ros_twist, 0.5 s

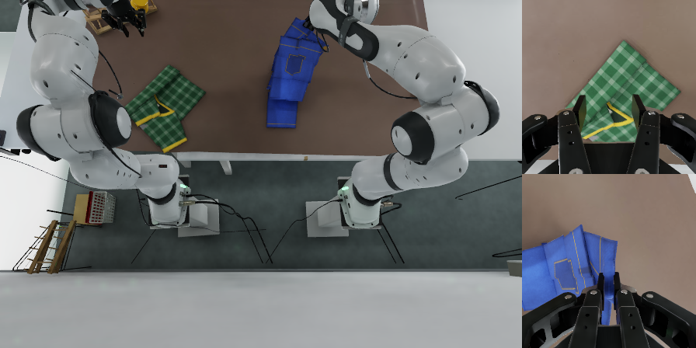R 540 -146 269, 27 29 -92, 90 -41 13, 12. L 492 464 266, 0 0 -100, 4 -100 0, 50. Camera -237 15 1139, 25 0 -97, 1 -100 0

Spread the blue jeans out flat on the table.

right_twist: {linear: {x: -0.012, y: -0.107, z: 0.204}, angular: {x: 0.12, y: -0.22, z: -0.51}}
right_gripper: {position: 0.000}
left_twist: {linear: {x: 0.000, y: 0.000, z: 0.000}, angular: {x: 0.00, y: 0.00, z: 0.00}}
left_gripper: {position: 0.051}
